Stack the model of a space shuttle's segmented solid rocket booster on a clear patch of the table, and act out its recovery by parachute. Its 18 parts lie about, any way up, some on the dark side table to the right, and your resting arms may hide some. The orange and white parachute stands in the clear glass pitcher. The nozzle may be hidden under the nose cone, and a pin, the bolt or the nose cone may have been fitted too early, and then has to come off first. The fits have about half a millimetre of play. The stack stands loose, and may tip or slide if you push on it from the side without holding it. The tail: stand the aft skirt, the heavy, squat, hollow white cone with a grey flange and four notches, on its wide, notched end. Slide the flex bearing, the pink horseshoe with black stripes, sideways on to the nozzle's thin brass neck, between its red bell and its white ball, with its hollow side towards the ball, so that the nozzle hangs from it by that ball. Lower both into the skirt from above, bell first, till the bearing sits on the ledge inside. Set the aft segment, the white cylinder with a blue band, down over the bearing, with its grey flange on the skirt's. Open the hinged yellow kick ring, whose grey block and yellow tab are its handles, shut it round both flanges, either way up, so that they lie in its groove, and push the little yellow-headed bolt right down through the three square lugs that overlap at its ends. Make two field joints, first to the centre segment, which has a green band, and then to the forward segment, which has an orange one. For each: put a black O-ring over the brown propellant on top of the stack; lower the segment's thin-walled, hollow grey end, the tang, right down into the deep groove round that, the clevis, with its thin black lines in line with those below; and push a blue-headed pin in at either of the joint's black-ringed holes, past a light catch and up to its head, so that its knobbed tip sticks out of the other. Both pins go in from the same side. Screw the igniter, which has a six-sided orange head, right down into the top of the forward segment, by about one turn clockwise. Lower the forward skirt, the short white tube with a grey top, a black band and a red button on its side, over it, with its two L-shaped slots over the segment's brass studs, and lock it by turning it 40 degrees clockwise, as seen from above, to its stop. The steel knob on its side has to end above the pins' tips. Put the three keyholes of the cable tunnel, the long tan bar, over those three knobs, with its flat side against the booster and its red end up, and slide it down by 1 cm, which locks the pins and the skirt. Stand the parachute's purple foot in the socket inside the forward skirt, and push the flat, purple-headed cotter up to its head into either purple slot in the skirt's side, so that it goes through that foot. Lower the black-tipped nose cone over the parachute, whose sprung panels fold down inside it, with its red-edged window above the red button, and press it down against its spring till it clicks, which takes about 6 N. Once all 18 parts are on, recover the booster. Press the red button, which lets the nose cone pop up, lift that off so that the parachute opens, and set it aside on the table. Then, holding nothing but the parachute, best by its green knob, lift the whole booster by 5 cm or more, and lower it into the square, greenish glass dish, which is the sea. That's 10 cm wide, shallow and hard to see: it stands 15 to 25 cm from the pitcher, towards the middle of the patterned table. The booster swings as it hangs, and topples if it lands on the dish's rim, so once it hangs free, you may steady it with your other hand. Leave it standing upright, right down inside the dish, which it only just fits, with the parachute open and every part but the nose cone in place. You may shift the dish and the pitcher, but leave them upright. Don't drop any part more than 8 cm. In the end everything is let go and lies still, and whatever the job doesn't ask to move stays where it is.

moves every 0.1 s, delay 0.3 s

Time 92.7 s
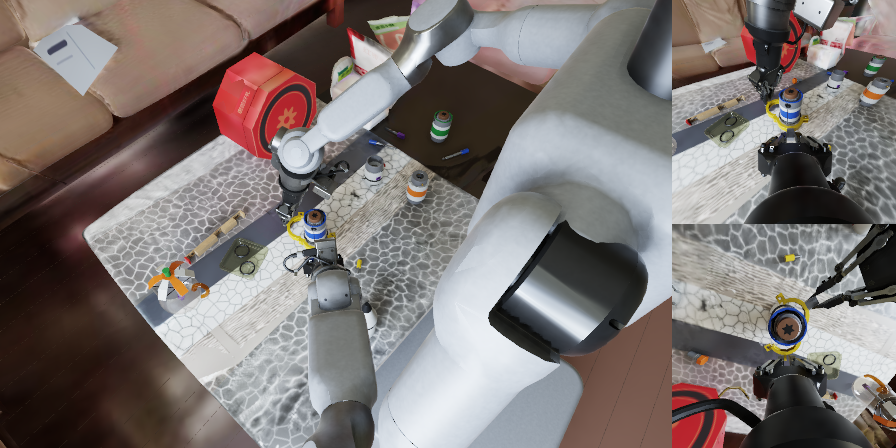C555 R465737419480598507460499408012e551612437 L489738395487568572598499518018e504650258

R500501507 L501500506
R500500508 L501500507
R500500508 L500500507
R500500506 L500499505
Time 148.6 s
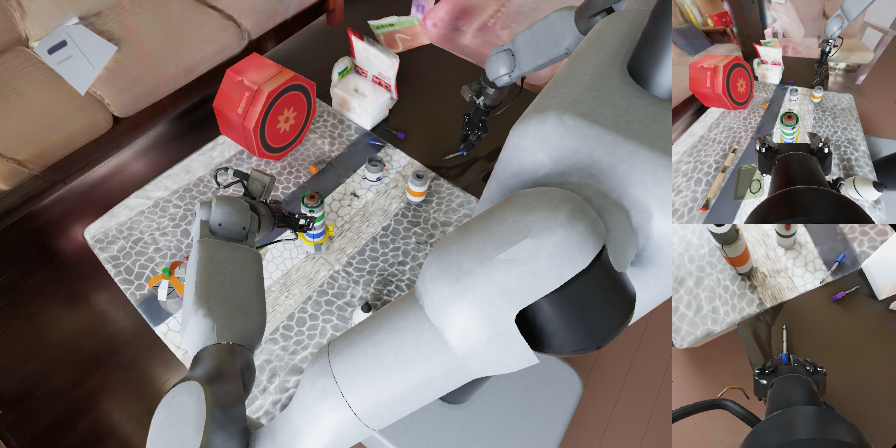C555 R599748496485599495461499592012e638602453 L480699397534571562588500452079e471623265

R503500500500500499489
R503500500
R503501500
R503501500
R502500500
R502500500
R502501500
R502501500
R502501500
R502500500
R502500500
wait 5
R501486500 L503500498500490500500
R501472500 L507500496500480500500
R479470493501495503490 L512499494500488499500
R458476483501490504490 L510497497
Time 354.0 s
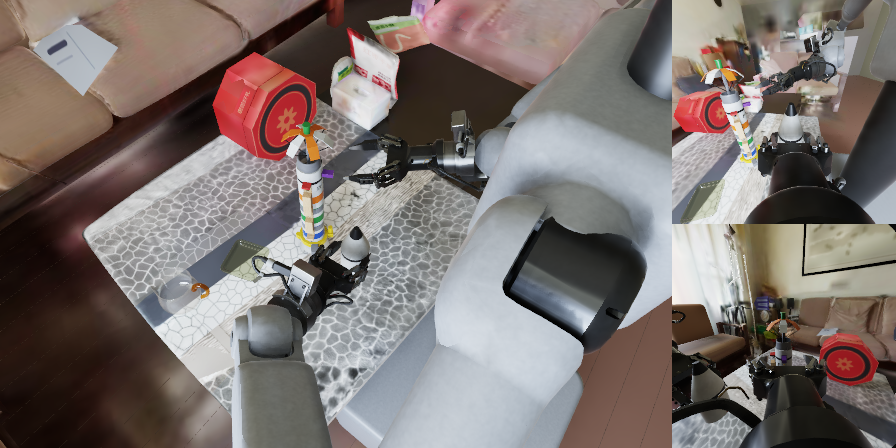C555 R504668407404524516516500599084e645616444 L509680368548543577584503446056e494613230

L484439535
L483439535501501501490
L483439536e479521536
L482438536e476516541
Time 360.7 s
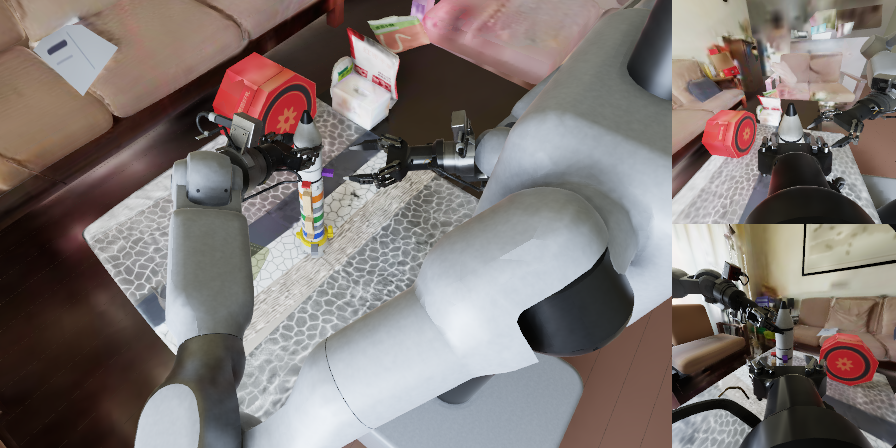C555 R504668407404524516516500599084e645616444 L486660411545546576585502448056e470620266

L499505499
L499505499
L499505499
L500504499
L500504499
L500505499
L500505499
L500506498
L500506498
L500506498
L499506498
L499505498
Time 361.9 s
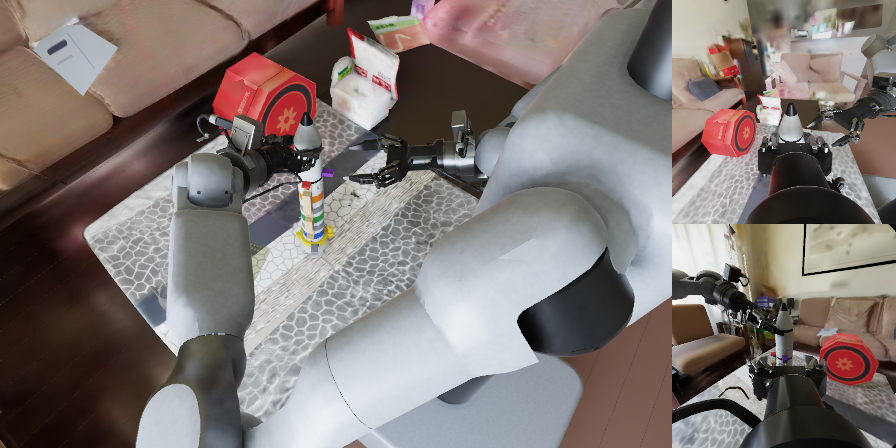C555 R504668407404524516516500599084e645616444 L486660411545546576585502448056e470621266

L499503498
L499501498
L498500498
L498500499499499500521
L499500499500499500521
L499499500500500500519
L501497500501501500507
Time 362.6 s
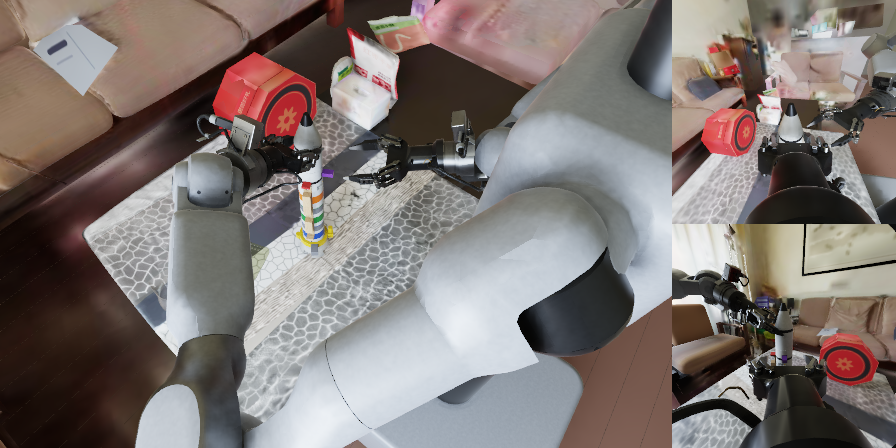C555 R504668407404524516516500599084e645616444 L486661411545547576586501449063e470620265

L501497501
L502497501
L502497501
L502497501
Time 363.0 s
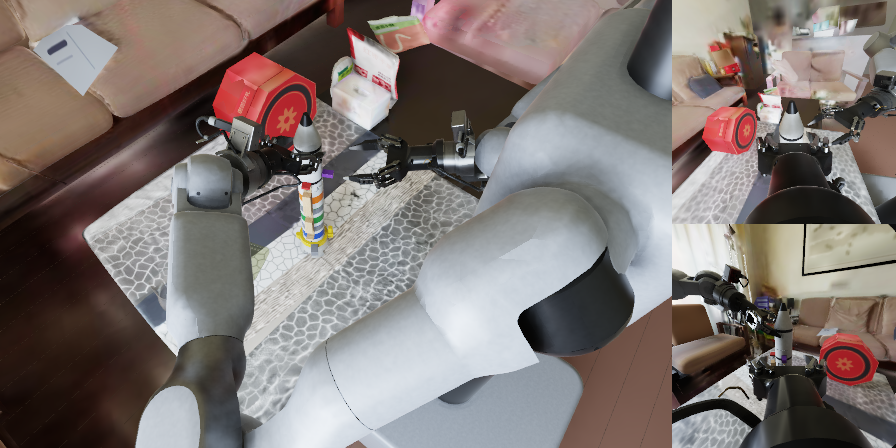C555 R504668407404524516516500599084e645616444 L485661411545547576586501449076e470620265

L502497501
L502497501
L501497500
L501497500
L501498500
L500498500
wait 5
R486504502
R473507504501501500500
R468506506
R473506506
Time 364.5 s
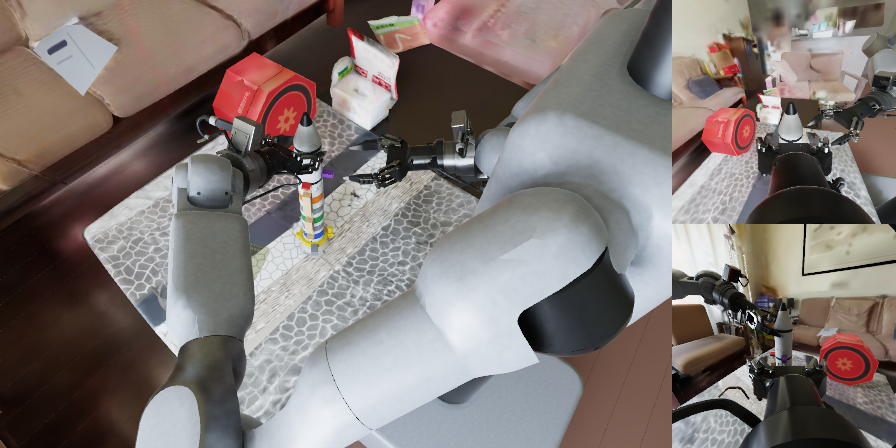C555 R502669407404525515516501599084e643618444 L486661411545547576586501448076e470620265

R479505506
R483504505
R486503504
R488503503
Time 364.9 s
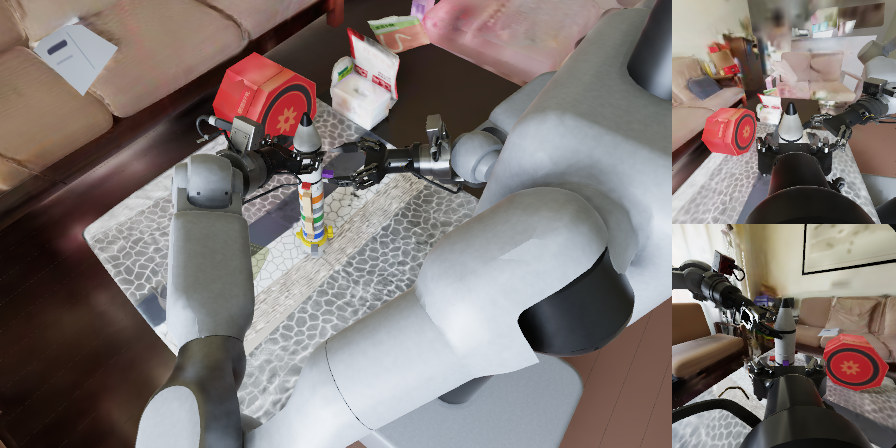C555 R491671408404524517517500599084e636625443 L486660411545547576586501448076e470620265

R492502503
R494502502
R493502502
R492502502
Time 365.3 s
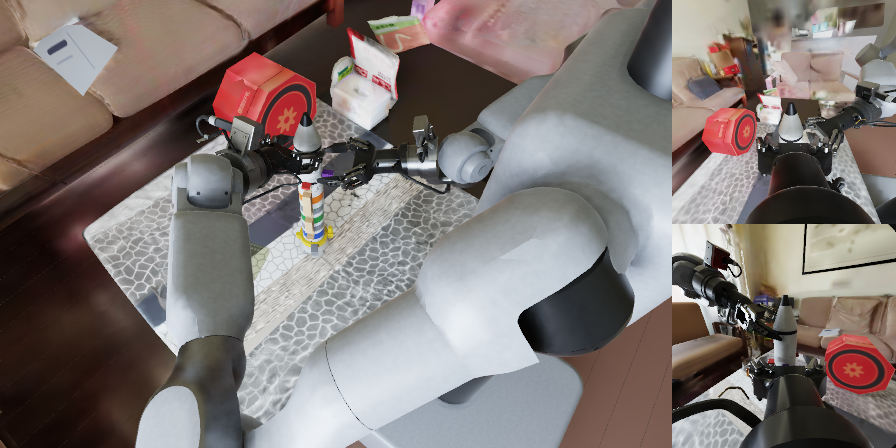C555 R487672409404524517517500599084e633628443 L486660411545547576586501448076e470620265

R492501503
R492501502
R494501502
R497501501
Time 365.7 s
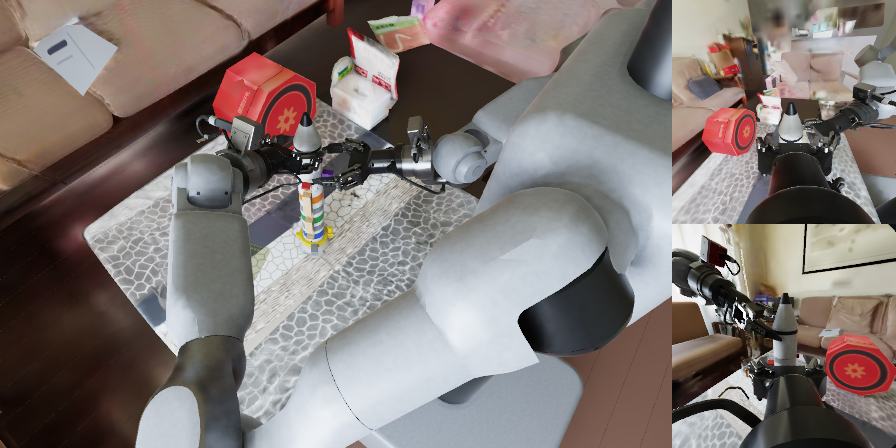C555 R484673410404524517517500599084e631629443 L486660411545547576586501448076e470620265

hold
R499500500500500500460
R499500501500500500460
R499500501500500500460
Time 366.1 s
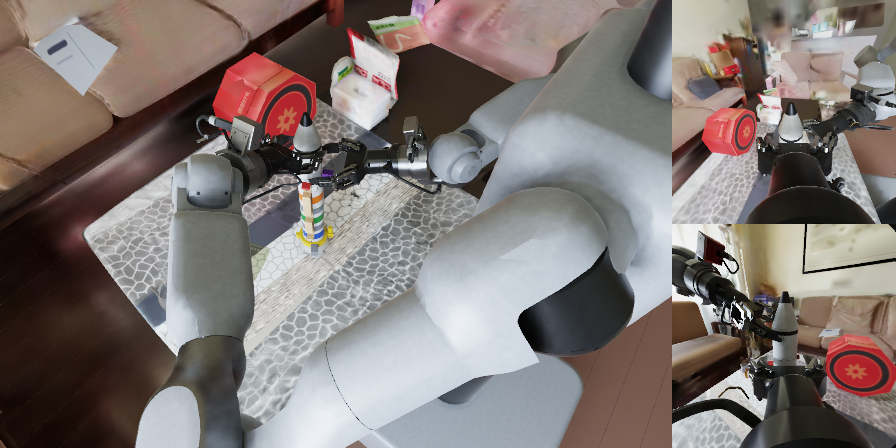C555 R483673410404524517517500599084e630630443 L486660411545547576586501448076e470620265

R499500501500500500460
R499500501500501500460
R499500501500501500460
hold
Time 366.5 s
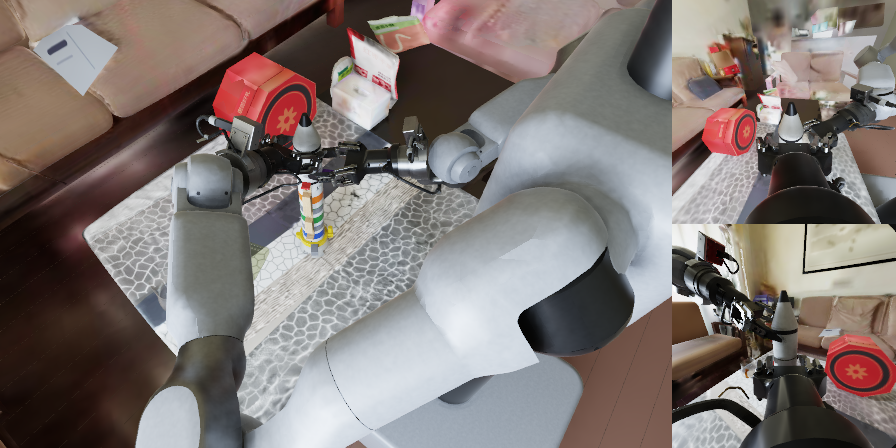C555 R483673410404524517517500599059e630630443 L486660411545547576586501448076e470620265

hold
hold
hold
hold
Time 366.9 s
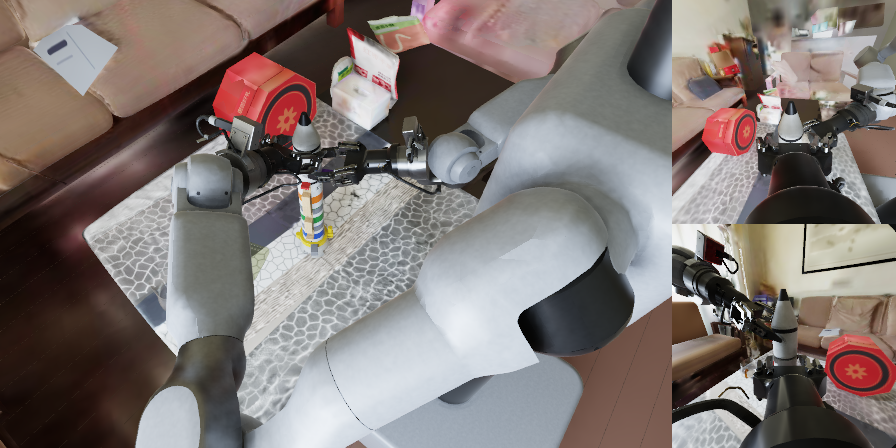C555 R483673410404524517518500598059e630630442 L486660411545547576586501448076e470620265

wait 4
L500500500500500500460
L500500500500500500460
L500500500500500500460
L501500500500500500460
L501500500500500500460
L500500500500500500460
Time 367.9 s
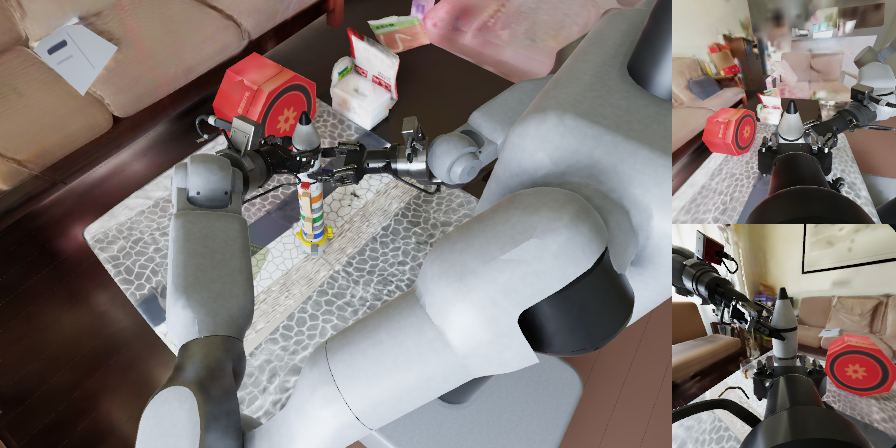C555 R483673410404524517518500598059e630630442 L486660411545547576586501449056e470620265

L500494500
L501487500
L501480500
L501477501
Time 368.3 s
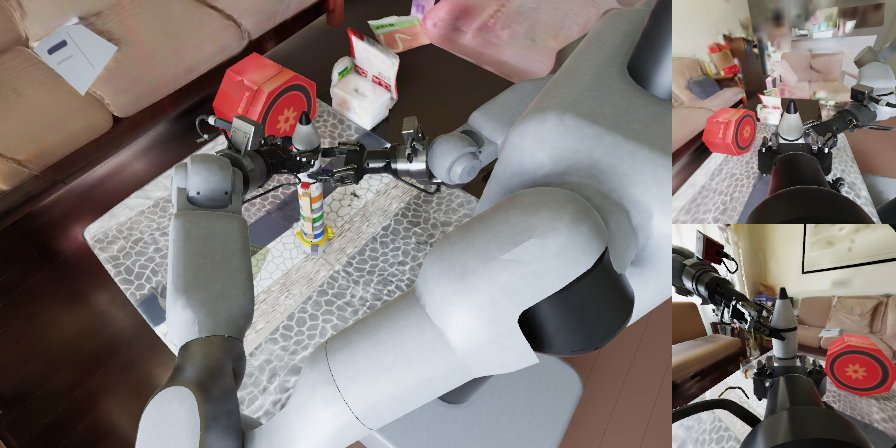C555 R483673410404524517518500598059e630630442 L486660411545547576586501449056e470620265

L500470501
L499463501
R500500500500500500527 L499460501
R500500500500500500527 L500459501
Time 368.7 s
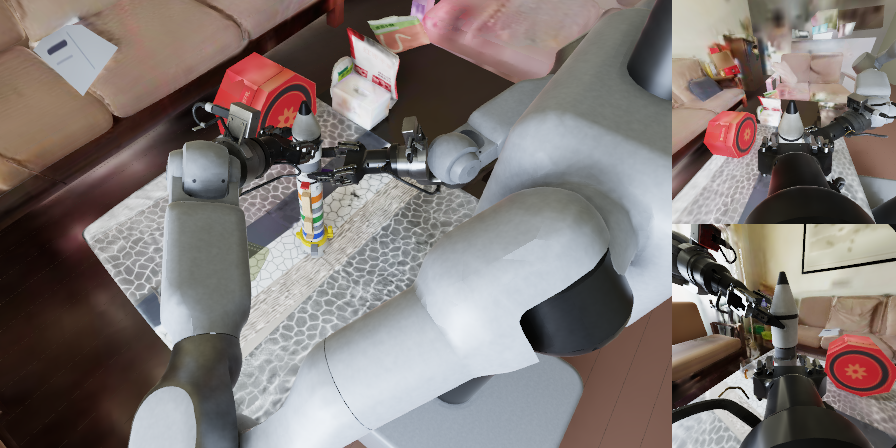C555 R483673410404524517518500598059e630630442 L486649411545547576586500449056e468617265

R515496497500499500523 L499461497500499500490
R530492493500499500507 L497462493500498501490
R538491489 L492474472501492501490e507474462
R537489487 L488485454501486501490e521465435
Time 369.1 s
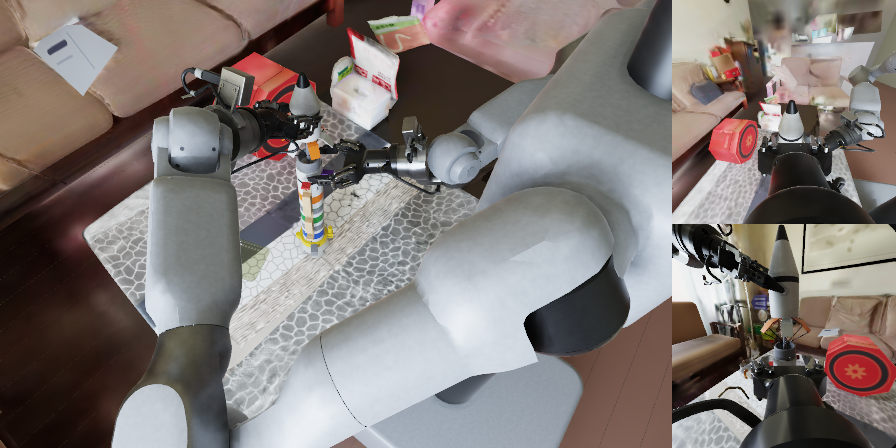C555 R487672411404524518518499598084e633627443 L486634410545547576586500449056e468611260

R533482488501491499500 L488519449499486501490
R528476487502483498500 L495540458499490501490
R522466492504476498500 L495557461498490499490
R518459493505471499500 L495560461498490498490
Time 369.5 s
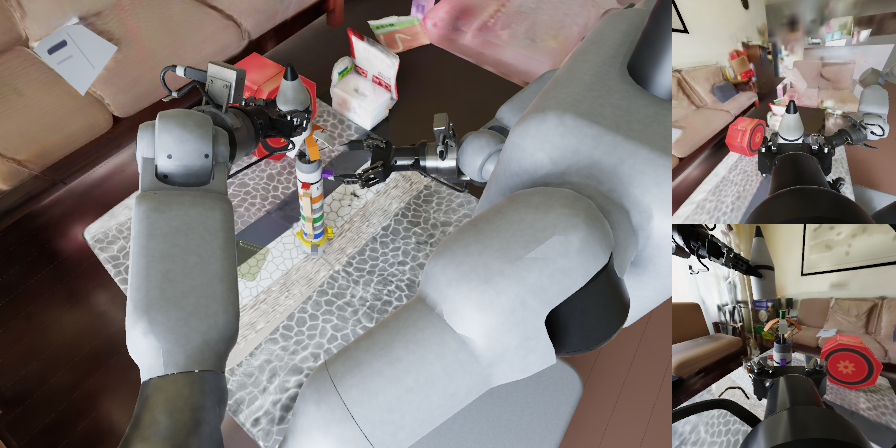C555 R501667406404525509509498600084e644612445 L481632394530546584594503465056e474601245

R504457506504477499500 L496565460497491498490
R492461514501483498500 L496564461498490499490
R481466520499490498460 L496563461498490498490
R476473527498496498460 L497564459497491497490
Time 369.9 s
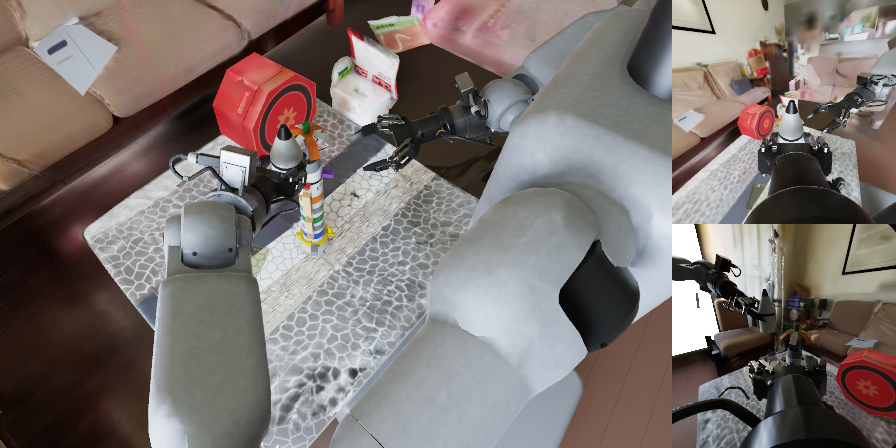C555 R507655404407528479476495597084e652594448 L478650382520546587597503476056e482592232

R480480519497498498461 L494565461498490498490
R485486515498499499480 L494566463498490499490
R493493506499499500491 L497567465498492498490
R498497502 L497567468498492498490
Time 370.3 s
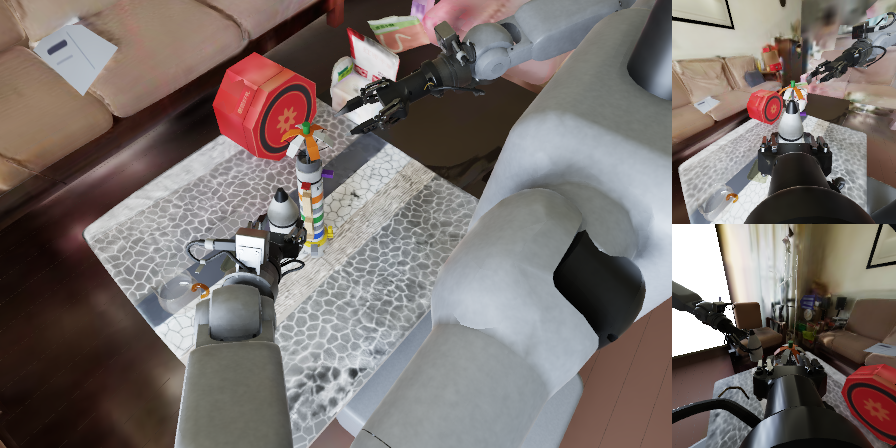C555 R499643412410531468467499594043e651590449 L474672368507545589599503490056e486588228

L496569471498492499490
L498570473498494498490
L498571474498494498490
L497571475498494499490e513545506
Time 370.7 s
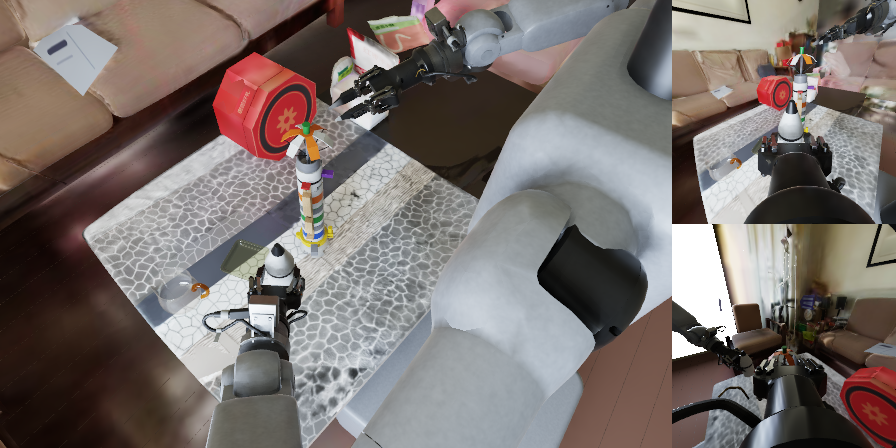C555 R498642414411531468466500594035e650591450 L472700356497545589600503502056e487598229

L499569477498495499490e516546507
L495565479499495500490
L495551486499496500490
L499540492
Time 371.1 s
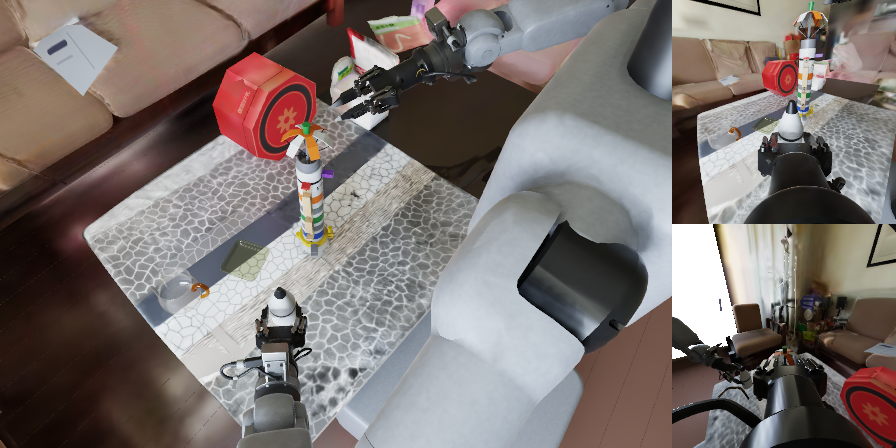C555 R498642414411531467466500594035e650591450 L472723349492546588600501508056e490612232

L503521496
L504510497
L502503498
L503502499
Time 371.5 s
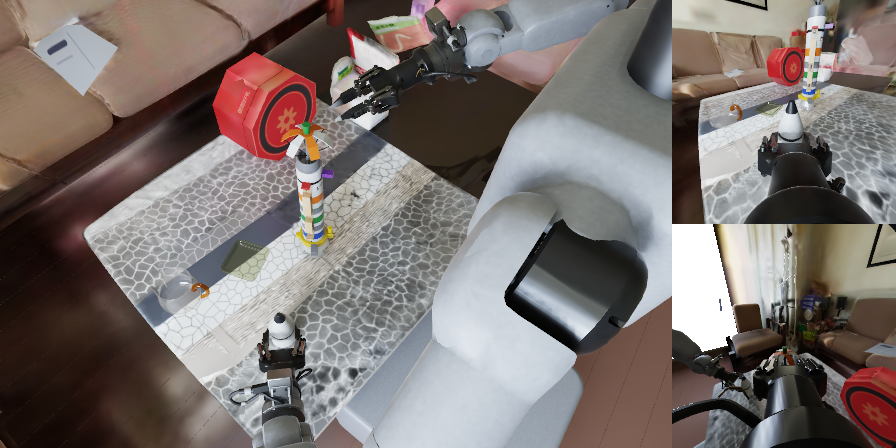C555 R498642414411531467466500594035e650591450 L470738346489546588599501512056e494623236

L503502499
L503502499
L503502499
L503502499
L503502499
L503502499
L502501500
hold
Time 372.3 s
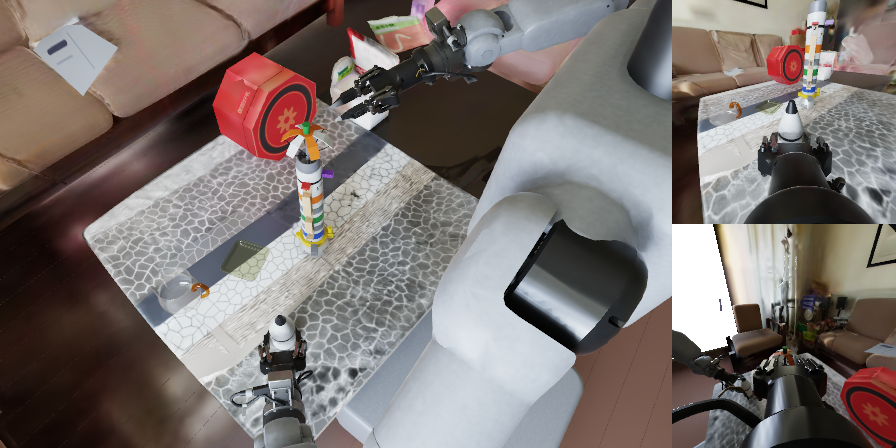C555 R498642414411531467466500594035e650591450 L470738345489547588599501512056e494624236

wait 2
L500502500499500500490
L500503500498500499490
L500503501497500499490
L500502502
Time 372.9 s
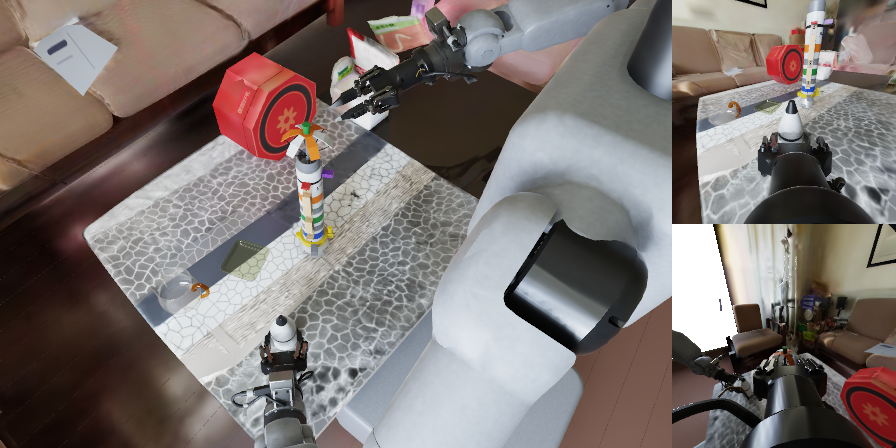C555 R498642414411531467466500594035e650591450 L470739345489548587599501512056e494624236

L499503501499500500490
L499505500
L500506500
L500507500
